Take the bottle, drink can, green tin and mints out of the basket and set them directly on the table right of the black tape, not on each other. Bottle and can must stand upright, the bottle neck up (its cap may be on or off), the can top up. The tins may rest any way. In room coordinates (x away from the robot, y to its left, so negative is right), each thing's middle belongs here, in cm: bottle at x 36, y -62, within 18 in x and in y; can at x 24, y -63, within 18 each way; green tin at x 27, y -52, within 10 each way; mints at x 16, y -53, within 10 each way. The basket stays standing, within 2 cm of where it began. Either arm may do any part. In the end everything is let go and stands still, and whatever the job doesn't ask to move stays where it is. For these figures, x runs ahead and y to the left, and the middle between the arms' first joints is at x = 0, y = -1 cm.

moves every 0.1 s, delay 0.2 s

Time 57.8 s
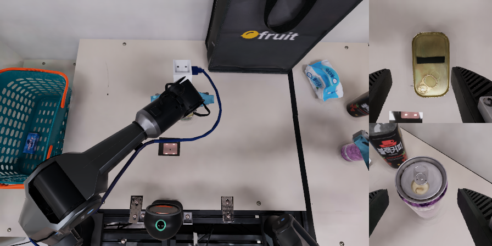C575 R635648274556568547563500423085 L500659313499594535600501500073

R468481501495493504500 L459494496496513505510
R465487505494492505500 L458497495496513506500
R465490507494492504500 L459497496496513506500
R466494509494491504500 L459498496496513505500
R467497511494491504500 L458499495496513505500
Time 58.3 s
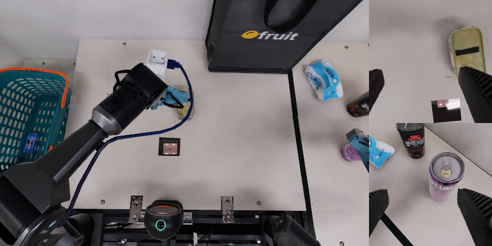C575 R621638275548573548571499430085 L482652313499594533598507484092

R467499513494491505500 L458500495496513505500
R467501514494491505500 L459501494496513506500
R468504515494492504500 L459502494496514506500
R468506515493492504500 L459503494496513506500
R469507515493492504500 L459503493495513505500
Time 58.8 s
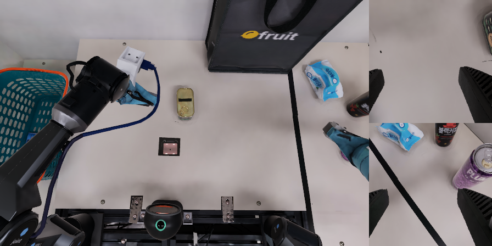C575 R606637280535580549581500442085 L464650313496595529594514467092

R469508516493492503500 L459503493496513505500
R469508516494492503500 L460503493496513505500
R469509515494493503500 L460503493496513505500
R468509515494493502500 L461503493496514505500
R468509514494493502500 L461503493496513505500
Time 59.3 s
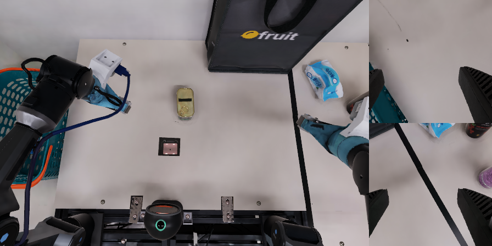C575 R591639287524585547589501454085 L445650312492596526585520452092

R469509514494494502500 L461503492495513505500
R469509514494494501500 L461503492495513505500
R468509514494494501500 L461503491495513505500
R469509513494494500500 L461504490495513505500
R469509512495495500500 L461504490495513505500
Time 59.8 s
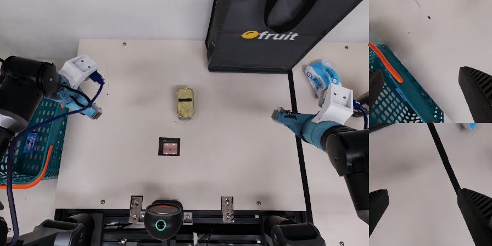C575 R576642293515589543593501464085 L427650310488597522574523437092

R469509512495495500500 L460504491495514506500
R480507508496497500500 L474503493496510504500
R479507508496497499500 L473505493496510504500
R475508508496496500500 L469507492495511504500
R469510510496495500500 L462509491494513505500
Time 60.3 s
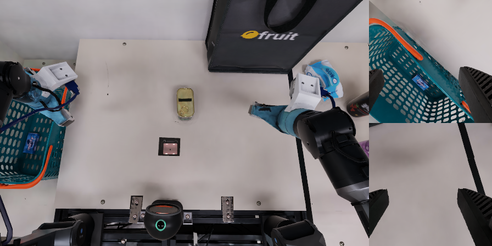C575 R564645297510592539596501473085 L411651307485597519562524425092

R467511510496495500500 L460513491494514506500
R465511510496495500500 L460517492493515506500
R466511510496496500500 L461521493493515505500
R467511509496496500500 L464525493493514505500
R467511508496496500500 L466527493493514504500
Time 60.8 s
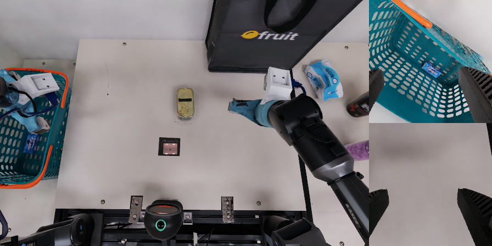C575 R550648302506593536598501481085 L395653303481597515547522415092

R466512507496496499500 L469532492493514504500
R465512506496496499500 L470535492493514504500
R465512506496496500500 L471536492493514504500
R466513506497496500500 L473538491493514503500
R465513506497496500500 L474539491493514503500
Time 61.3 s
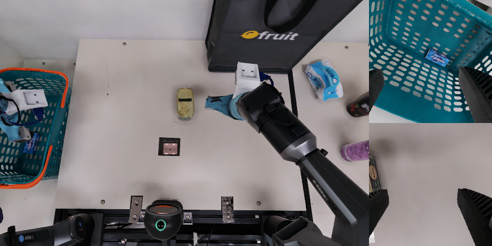C575 R535651305503595532599500489085 L381664300478597510530517406092

R465513505497496500500 L475540490493514502500
R466513505497497500500 L477541490493514502500
R467513504497497499500 L478541489493514502500
R471512503497497499500 L481537490494513502500
R474511502497498499500 L483536490495512501500
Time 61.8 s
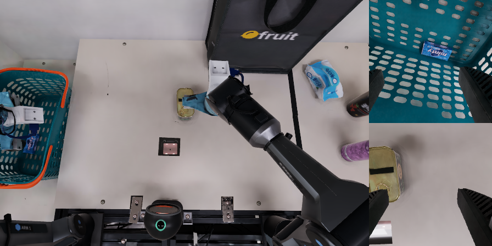C575 R521655308500595530600501497085 L370678295475597505513509401092

R478510502498498499500 L486533491495511501500
R480510501 L488530491495510501500
R486508500498499499500 L492524493496508500500
R490507500 L495519494497506500500
R493506500 L497517495498506499500
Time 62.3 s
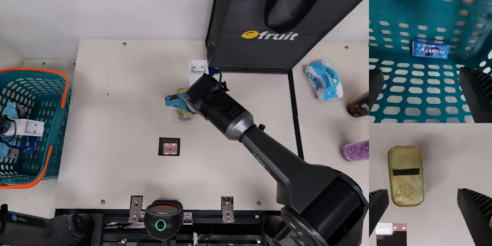C575 R510659310499596529600501501085 L362690292474596503499503400092

R492506499498500499500 L497517494498505499500
R492507499 L498516494498505499500
R492507499499499499500 L499516494498504499500
R494506499 L500513495498504499500
R494506499 L500513495498504499500
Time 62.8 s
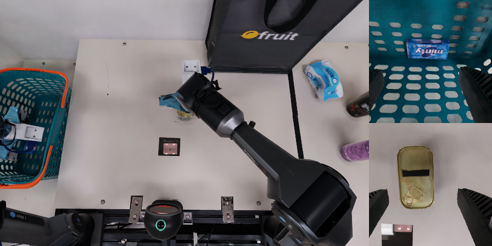C575 R507660311499596528600501503085 L360694290474596503494501400092

R493505500 L500513495498504499500
R493505500499500500500 L500514494497504499500
R496505500 L501512495498503499500
R499504500 L503509496
R500504499 L503507497
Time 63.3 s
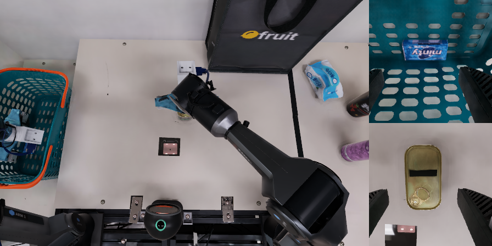C575 R504661311498596528600501504085 L358696290473596503490500400092

R500504499 L503507497
R500504500 L504507497
R500503500 L504507497
R500502499 L503506497
L502504498
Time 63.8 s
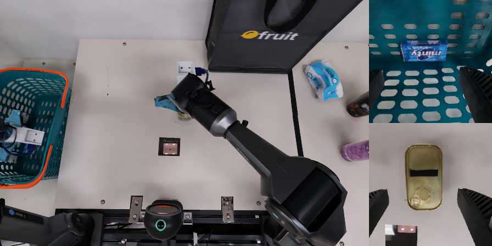C575 R504662311498596527600501504085 L358698289474596503489500401092

L501502499
hold
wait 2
R500511504 L497511500
R500521508 L493522500500501501500
R500533512 L490533501
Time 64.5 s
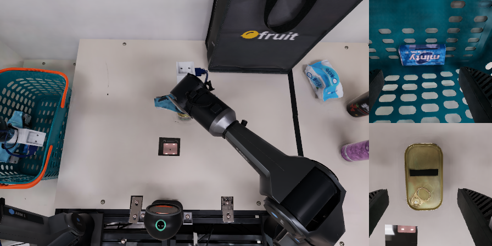C575 R504662310499596526600500504085 L359699289474597502488499401092

R499541515 L488538502
R501530513 L491527502
R503521511 L492516504
R503514510 L492510506
R503511510 L494509504
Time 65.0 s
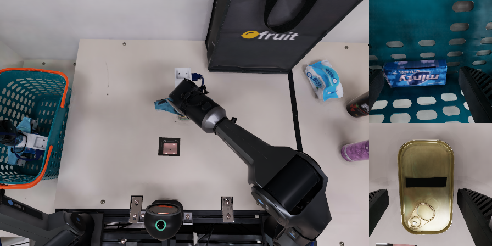C575 R502674312499597525600500504085 L357712288474597501486498401092

R504510509 L494506504
R504507507 L495502504
R504504506 L495500504
R505503506 L496499503
R505502505 L497499503
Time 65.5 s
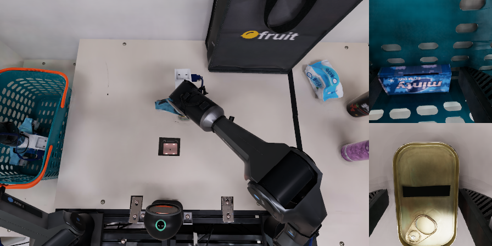C575 R502678314498597525600501504085 L355716288474597502486498401092

R504502505502500500460 L497500503500499500460
R504502504501500500460 L497499503500499500460
R502500503501500500460 L499500501500499500460
R501500502500500500460 L500500500500499500460
R500500501500499500460 L500500500500499500460
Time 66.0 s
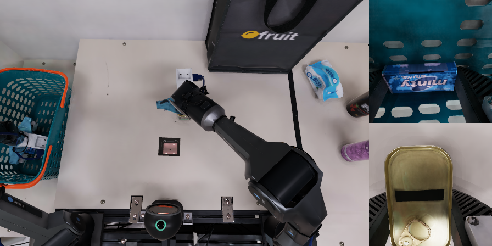C575 R503678315499597526600500504053 L354715289474596503486499401078

R500500501500499500460
hold
R500498501 L503489501
R499497501 L506479501
R499496501 L509467501
R499495501 L512458503
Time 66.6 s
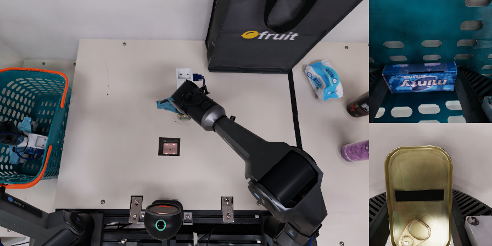C575 R503678315499596526600500504053 L355715289474597502487499401078

R498493501 L516455504501503501490
R498492500 L519457504500504501490
R498489500 L521458505500505501490
R497486500 L522459505500505502490
R496480500 L524460505500506502490
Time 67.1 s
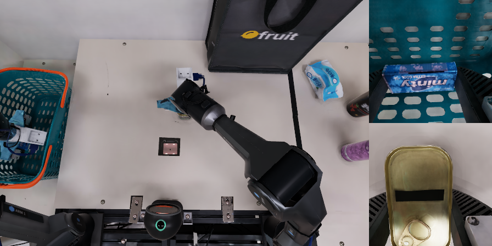C575 R503678315499597526600500504053 L358701291472596504487500401078

R495477500 L525460506500506502490
R496471499 L527460506500507502490
R497465499 L528461506500507502490
R501459499502501502490 L532459506500508503490
R504454500503502503490 L535457507500509503490
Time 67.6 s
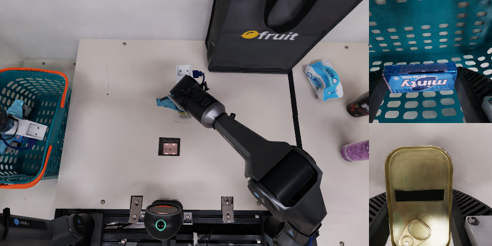C575 R504675315501597525600498504053 L367684295469595507479500402078

R509457500503504504490 L534461506500509503490
R512462500502505504490 L530466505500508503490
R509471500501504503490 L520475503501506502490
R506478499501503502490 L513482502501504501490
R501483498501501502490 L506488500
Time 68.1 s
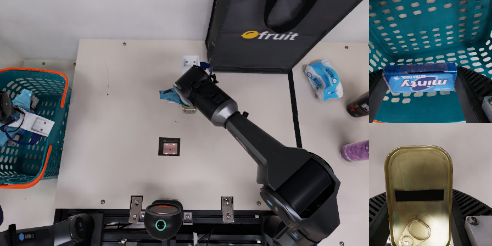C575 R508663316500596526600500500053 L379670298467594510468499405078

R497485498502501503490 L504492500
R496486498502501503490 L503493500
R497487498502500503490 L503494501
R497487498 L502494501
R496488499 L502493500
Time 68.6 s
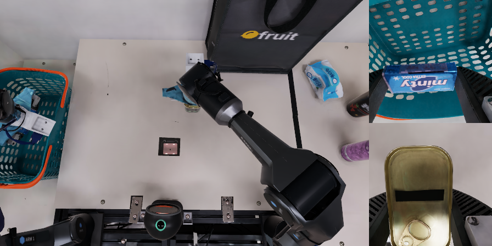C575 R509662316501596526600500498053 L381668298467594510467499406078

R496490500 L502495500
R497493500 L501497500
R497496500
R498497500
R498498500
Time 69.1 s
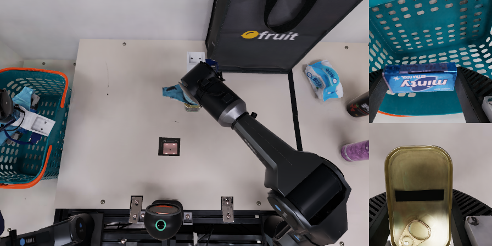C575 R509659316499596527600502498053 L381666299467594512466500406078

R499499501
hold
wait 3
R511496500500505500490 L512491502500503501490
R523493501500509501490 L524482504500506502490
R532491501500511501490 L531476505500508502490
